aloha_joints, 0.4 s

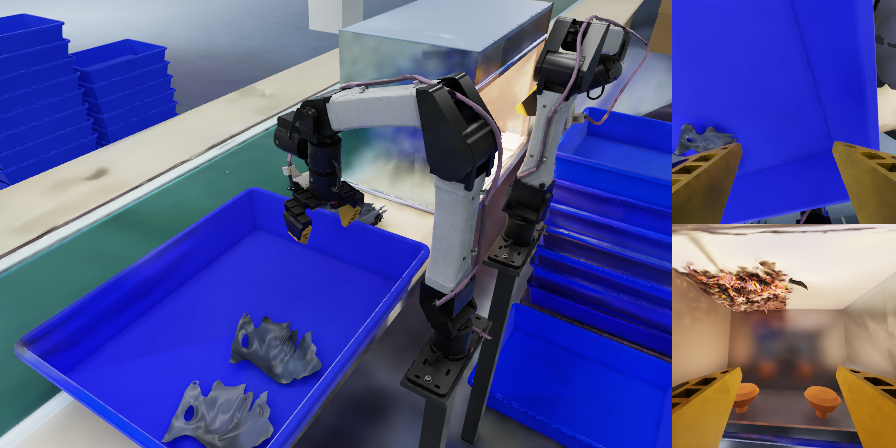R joints -97 94 81 -86 -56 77, 103 -469 230, 83 -2 -55, 0 100 -4, 94. L joints -7 92 75 -71 1 13, 286 151 134, 4 -2 -100, -35 -94 0, 90. Camera -174 795 686, 46 -68 -56, -83 -56 -1
[-0.131, 1.599, 1.302, -1.231, 0.011, 0.228, 0.95, -1.699, 1.633, 1.420, -1.501, -0.976, 1.349, 1.00]

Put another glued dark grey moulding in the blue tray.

[-0.554, 1.798, 1.589, -1.377, -0.075, -0.604, 0.97, -1.699, 1.633, 1.420, -1.501, -0.976, 1.349, 1.00]
